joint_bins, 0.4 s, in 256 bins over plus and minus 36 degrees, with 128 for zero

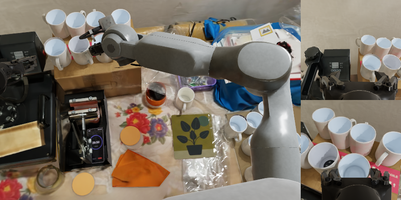R joints 40 78 -80 70 137 -28 39, 713 94 333, 60 25 -76, 37 -93 -1, 76. L joints 97 25 -70 -107 -127 32 -33, 604 332 463, 77 -4 -64, -6 -100 0, 89. Camera 110 17 1087, 42 -7 -91, -18 -98 0

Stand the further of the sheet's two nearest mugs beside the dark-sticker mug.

130 129 124 129 129 131 126 255 128 128 128 128 128 128 128 255
